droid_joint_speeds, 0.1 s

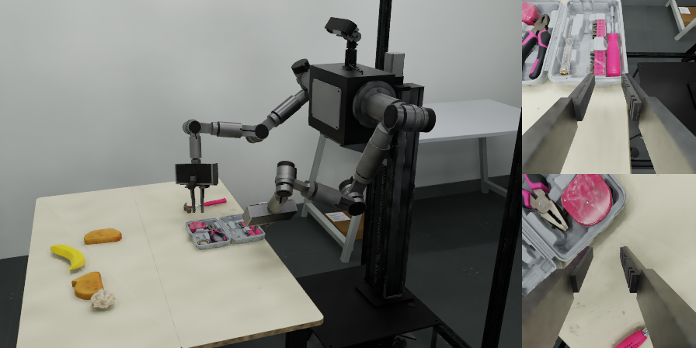R joints 151 -104 -70 -40 -9 96 -47, 529 -150 53, 6 25 -97, 74 -66 -13, 29. L joints -100 -111 97 -105 -26 108 71, 370 99 63, -1 -71 -71, -100 1 1, 28. Camera 939 1679 872, -32 -88 -34, -94 34 0

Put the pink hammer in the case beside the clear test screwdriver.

[-0.03, -0.01, 0.36, -0.31, -0.81, 0.25, 0.90, 0.67, 0.00, 0.00, 0.00, 0.00, 0.00, 0.00, 0.00, 0.69]
